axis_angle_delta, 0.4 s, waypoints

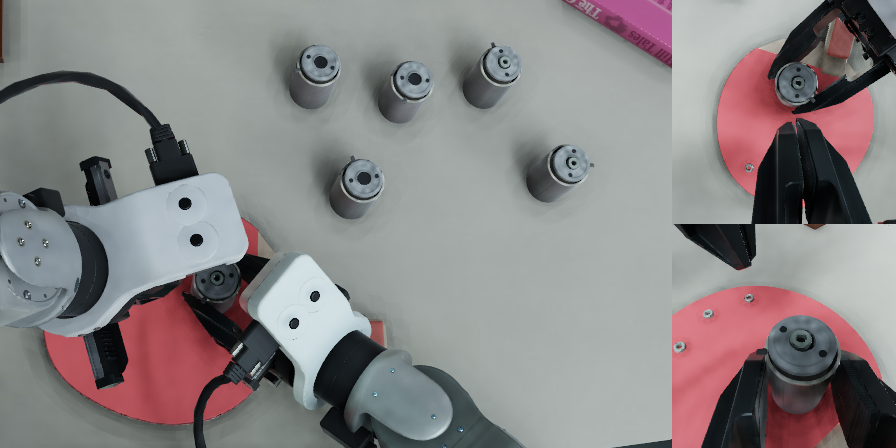R 282 -42 40, 60 69 -40, 75 -66 -1, 31. L 275 -14 97, 13 -48 -87, -97 -25 -1, 0. Camera 147 -3 733, 24 -17 -96, -6 -98 16

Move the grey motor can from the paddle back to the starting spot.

right position: 0.4 -3.3 2.2; rotation: -0.99 -0.15 0.08 0.3; gripper: 2.8
left position: -1.8 2.5 -2.1; rotation: 0.43 0.90 0.02 0.7; gripper: 1.3
